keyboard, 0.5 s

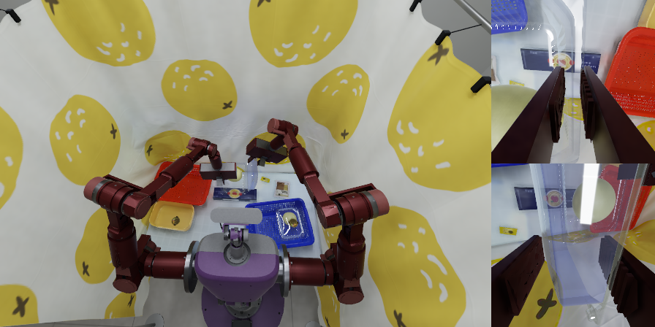R 31 886 582, -45 88 13, -89 -46 1, 42. L -129 987 526, 2 100 6, -100 2 -1, 11. Camera 1310, -1 84 54, 100 1 0

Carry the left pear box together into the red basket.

R> a13 f5 w4 j1 x6 L> a15 f6 w5 i1 x6
